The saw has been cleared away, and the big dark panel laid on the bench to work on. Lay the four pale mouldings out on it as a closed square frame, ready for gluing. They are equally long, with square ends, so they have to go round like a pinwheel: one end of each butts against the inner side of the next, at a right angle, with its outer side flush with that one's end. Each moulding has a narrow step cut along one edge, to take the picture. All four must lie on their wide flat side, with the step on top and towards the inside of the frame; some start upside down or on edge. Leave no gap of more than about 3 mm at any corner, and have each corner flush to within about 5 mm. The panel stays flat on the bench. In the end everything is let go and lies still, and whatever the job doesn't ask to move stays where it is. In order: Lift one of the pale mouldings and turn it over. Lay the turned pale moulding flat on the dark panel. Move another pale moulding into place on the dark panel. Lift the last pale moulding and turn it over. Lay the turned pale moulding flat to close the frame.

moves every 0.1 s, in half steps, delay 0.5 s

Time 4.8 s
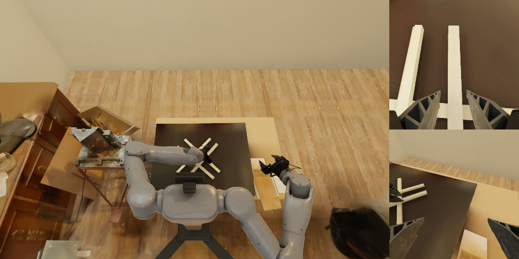C561 R593771349469558576593501537079e584741229 L515827375533586539576500435031e418751347

L500486500
L500470500
L487430506
L473400509
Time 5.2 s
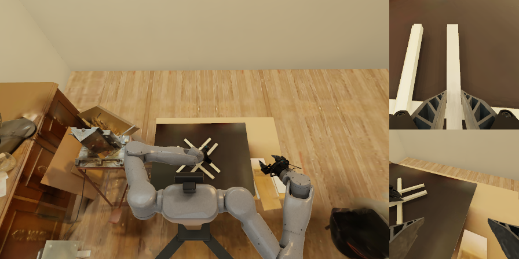C561 R593771349469558576593501537079e584741229 L516828375533586539576500435017e418751347

L482428512
L496472509
hold
hold
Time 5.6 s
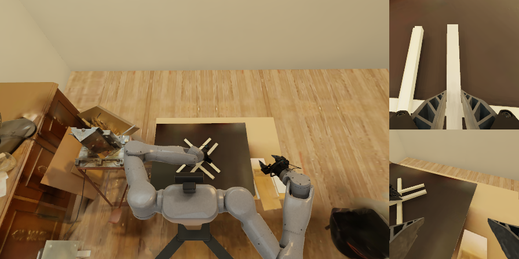C561 R593771349469558576593501537079e584741229 L515824374533587538576499435017e418749347

L503510499
L505522498
L508532497
L510532495
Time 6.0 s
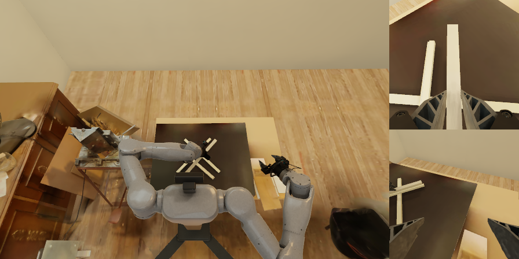C561 R593771349469558576593501537079e584741229 L512813376533586539576499435017e414744347

L510532495
L510530495
L510532497
L510530497
L505528498
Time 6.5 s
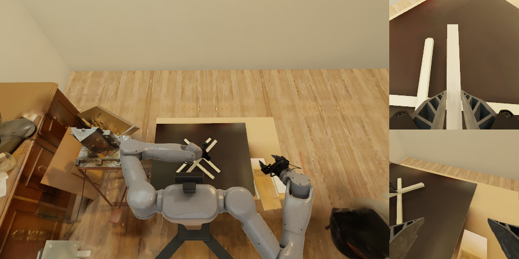C561 R593771349469558576593501537079e584741229 L513817376533586539576500435017e415746347

L503528497
L501520498
L501514498
L503506499500500500514
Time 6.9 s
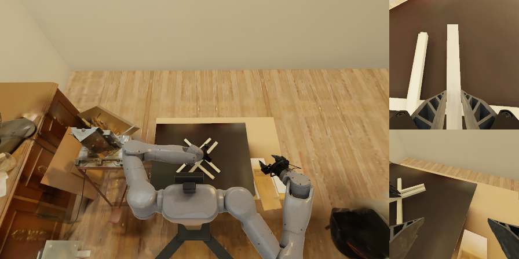C561 R593771349469558576593501537079e584741229 L515823375533586539576500435017e417749347

L503504499500500500511
L503500499500500500508
L500502500
hold
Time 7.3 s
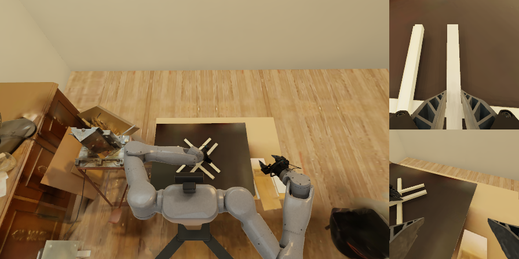C561 R593771349469558576593501537079e584741229 L515827375533586539576500435017e418751346

hold
L500506500
L500512500
L501510498
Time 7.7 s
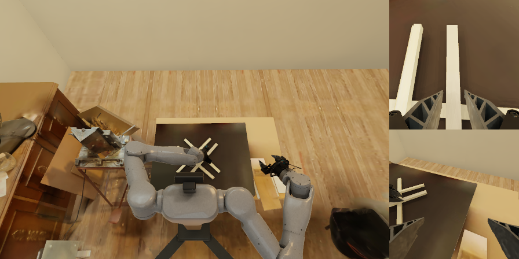C561 R593771349469558576593501537079e584741229 L515827375533586539576500435027e418751346

L501506498
L503502499501500498473
L502502501501500498473
L501502498500500500484
L501502498500500500483
L500502500500500500483
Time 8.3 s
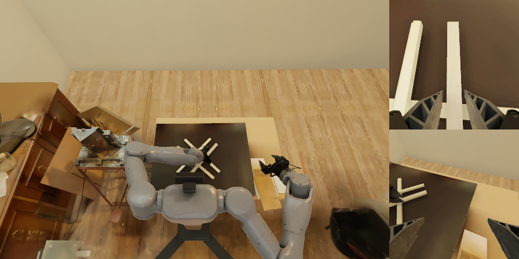C561 R593771349469558576593501537079e584741229 L515829375533586539576500435027e418752346

L498486499
L498470499
L488430504
L475400509
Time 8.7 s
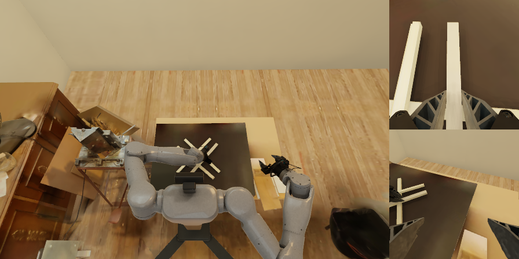C561 R593771349469558576593501537079e584741229 L516829375533586539576500435018e418752346

L482428512
L494470509
hold
hold
hold
